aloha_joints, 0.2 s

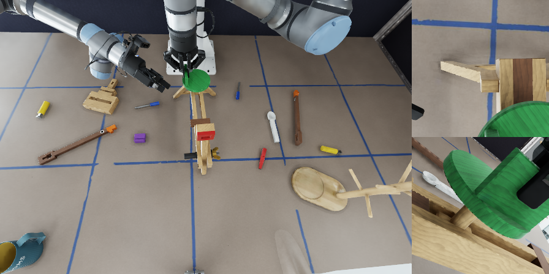R joints 14 -78 95 1 74 -28, 356 -94 171, 47 80 -37, 74 -14 65, 83. L joints -26 -147 -104 -62 -108 106, 350 -15 242, 0 0 -100, -4 100 0, 11. Camera 807 5 703, -41 7 -91, 6 100 5
[-0.446, -2.569, -1.811, -1.079, -1.882, 1.856, 0.12, 0.244, -1.360, 1.658, 0.017, 1.290, -0.497, 0.94]

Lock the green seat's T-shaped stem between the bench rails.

[-0.441, -2.554, -1.795, -1.106, -1.878, 1.851, 0.00, 0.244, -1.360, 1.658, 0.017, 1.290, -0.497, 0.95]
